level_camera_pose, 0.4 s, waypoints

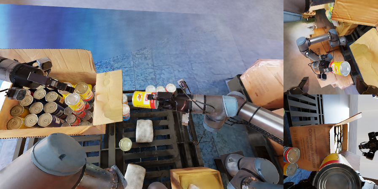R 79 547 208, -92 35 19, -35 -94 4, 73. L -231 457 210, 96 21 -21, -14 94 30, 87. Camera 1102, 7 92 39, 100 -7 0
R520637302408535519465406504073 L442614302596521479486594530087

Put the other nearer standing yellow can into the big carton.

R479624298403490521510401498033 L442614303596521479486594530088
